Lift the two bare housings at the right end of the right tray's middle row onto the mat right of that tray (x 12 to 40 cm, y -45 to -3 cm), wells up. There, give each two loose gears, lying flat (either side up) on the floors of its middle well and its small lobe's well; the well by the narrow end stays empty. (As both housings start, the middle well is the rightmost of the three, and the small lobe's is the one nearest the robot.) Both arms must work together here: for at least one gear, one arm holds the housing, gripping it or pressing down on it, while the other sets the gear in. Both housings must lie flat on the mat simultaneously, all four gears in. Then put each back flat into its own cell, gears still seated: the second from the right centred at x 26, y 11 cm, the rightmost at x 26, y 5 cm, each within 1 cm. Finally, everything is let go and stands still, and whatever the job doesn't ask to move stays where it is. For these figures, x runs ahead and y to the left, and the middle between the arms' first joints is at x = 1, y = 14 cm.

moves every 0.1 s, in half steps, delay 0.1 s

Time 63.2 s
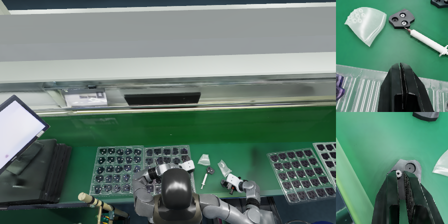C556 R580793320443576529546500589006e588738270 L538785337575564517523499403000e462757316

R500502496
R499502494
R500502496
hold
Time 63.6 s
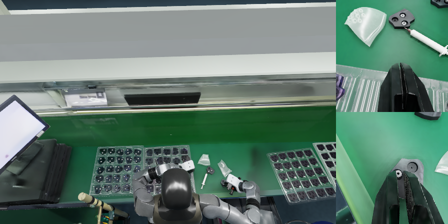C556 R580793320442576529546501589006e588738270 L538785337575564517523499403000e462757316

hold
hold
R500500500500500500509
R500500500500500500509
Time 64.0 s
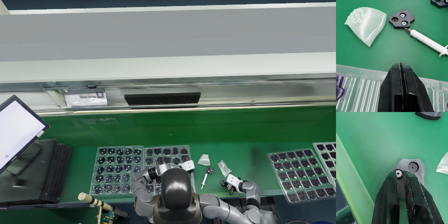C556 R580793320442576529546501589008e588738269 L538785337575564517523499403000e462757316

R500500500500500500506
hold
hold
hold
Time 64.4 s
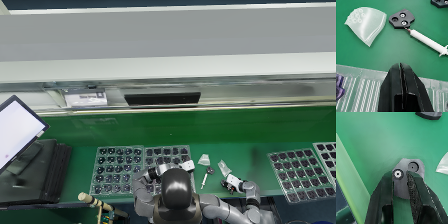C556 R580793320442576529546501589014e588738269 L538785337575564517523499403000e462757316

R507490501500504500527
R514482501500506500527
R518482504501506502515
R515486508503506501500
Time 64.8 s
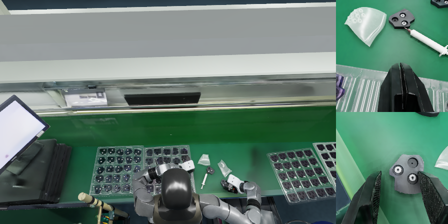C556 R582792319443577530548501588040e588737269 L538785337575564517523499403000e462757316

R516492505
R514492506503504501500
R514494504
R514494504501504502500
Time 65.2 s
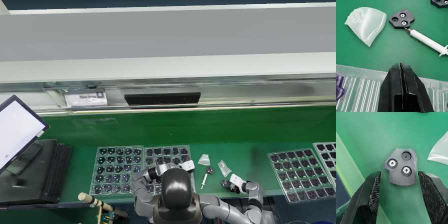C556 R585791319444577531550501587040e588737269 L538785337575564517523499403000e462757316

R509496504
R506496503
R502496504
hold
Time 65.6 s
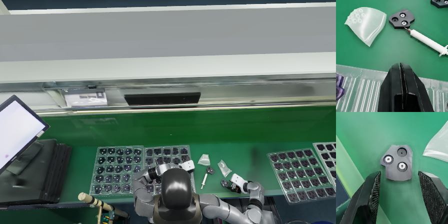C556 R586791320444577532551501586040e588737270 L538785337575564517523499403000e462757316

R499498503
hold
hold
hold
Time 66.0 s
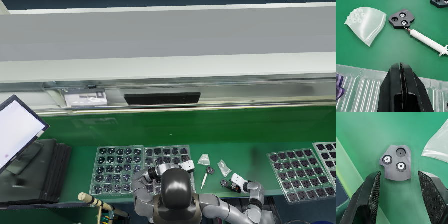C556 R586791320444576532551501586040e588737270 L538785337575564517523499403000e462757316

hold
R498512501500502500500
R499522503
R500528500
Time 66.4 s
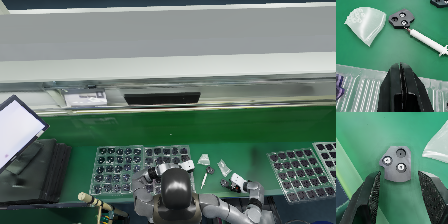C556 R585792320443575533551501586040e588738270 L538785337575564517523499403000e462757316

R502530495
R502520495
R502512495
R500506496
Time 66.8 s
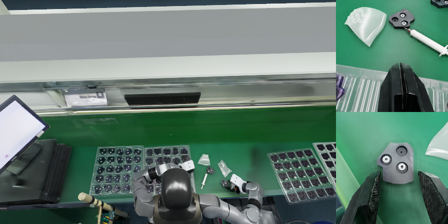C556 R585795320443576533552502586040e587741271 L538785337575564517523499403000e462757316

R501504497
R499504498499500498484
R499504498499500498484
R499502498499500498491
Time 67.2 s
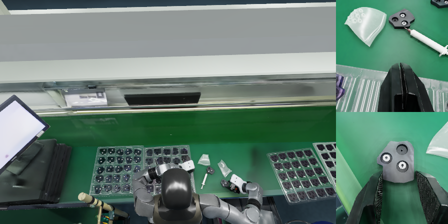C556 R585795320444576533551501586033e587741271 L538785337575564517523499403000e462757316

R501502497500500500492
R501502497498500501492
R502500499500500500492
R502490499 L491498500502498499540
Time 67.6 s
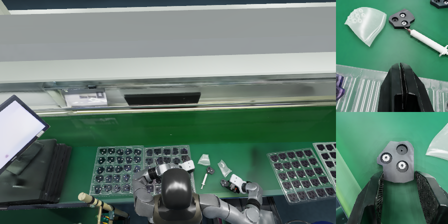C556 R585795320444576533551501586033e587740271 L538785337575564517523499403000e461757315

R500478500 L480496501501496497540
R499460503 L468492499501494497540
R497442511 L461490498500492496540
R470446525505492502490 L451488497500490496538
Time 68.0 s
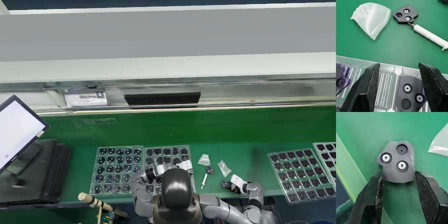C556 R586791318445577531551503586033e588737270 L533784337575563520526500403059e457757313

R445456538505484502490 L444486496500488496522
R451472532505486502490 L466486495500492496507
R448484530504486503490 L470486495500494496500
R438492533504484503490 L467490497500494496500
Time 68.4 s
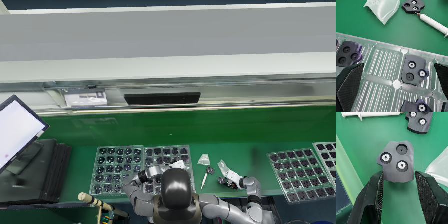C556 R579786322443577527545502589033e589732271 L525783337574562525532500405080e450756309

R426496535501478502490 L455492496501492497500
R422498532499476503490 L459488495500492496500
R422500532498476501490 L457488496500492496500
R425502528498478501490 L460488496500492496500
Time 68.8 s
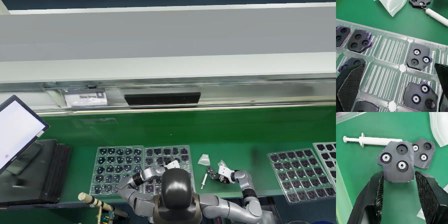C556 R565785330438576520531500595033e590733278 L515781337573562530538501407081e443754304

R426504523496478500490 L460488496500492496500
R426506523496478500490 L458488497500492496500
R429506524496478497490 L456488498500492496500
R428508522495476498490 L459488499500492496500
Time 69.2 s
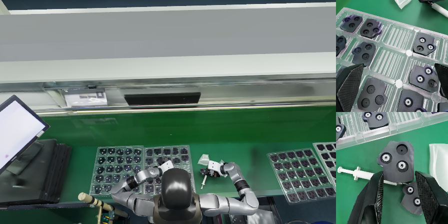C556 R551784337436575512518500598033e589737287 L507780337571561534543501410081e437751297

R428508522495476498490 L459488499502492495500
R429506524496476497490 L457488500502492495500
R437508522496476497490 L453486500502492495500
R445508520498478496490 L454486502502490495500
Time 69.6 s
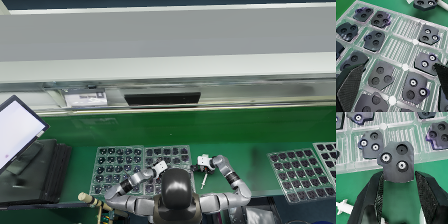C556 R537785342434575502503500600033e585742298 L499779337571560538548500412081e432746291

R456506519498480496490 L460488501502492495500
R476502510498488496490 L477490503501494497500
R485506510501494497490 L477492503501494497500
R487508509 L473496501499494498500
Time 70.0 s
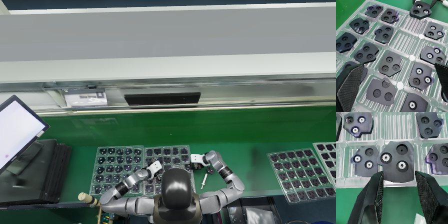C556 R532786343435576495495502600033e581745304 L494777337570558541551500414081e430742286

R482508514 L470498500499494498500
R486504512 L477496503
R489504510 L483498502
R493502508 L485500501500496500500
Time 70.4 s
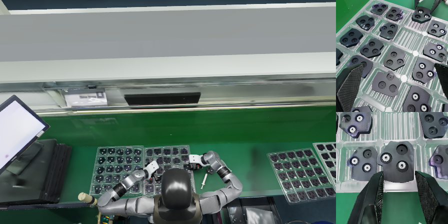C556 R530789344436577494495504600033e580747305 L490776337570557543552500415081e428739283

R493502508505496502490 L486502499
R495504507505496502490 L486502499
R495506507 L487500500497496499500
R495504507 L487502500
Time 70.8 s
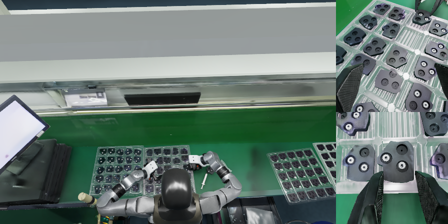C556 R530792344436577494494503600033e579748306 L488776337569557544553501415081e428737282

R494500505 L488504499
R494496505 L491504500
R494492505 L493504499
R494490505 L495506498
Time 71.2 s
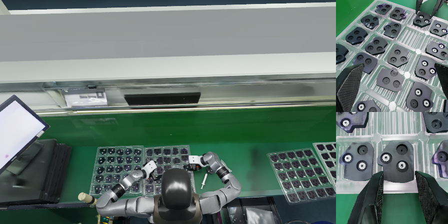C556 R530793344436577494494503600033e579749305 L487776337570556544554500416081e428737282

R494490505 L495506498
R494490505 L495506498
R494492505 L495504498
R496494505 L497502499
R497496504
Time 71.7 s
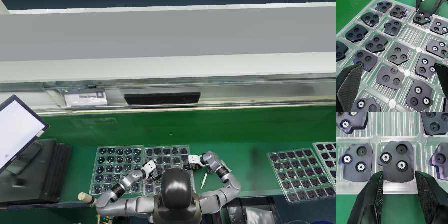C556 R530792344436577494493502600033e579748306 L487776337569557544554499416081e428736281

hold
hold
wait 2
R500506500
R499512503
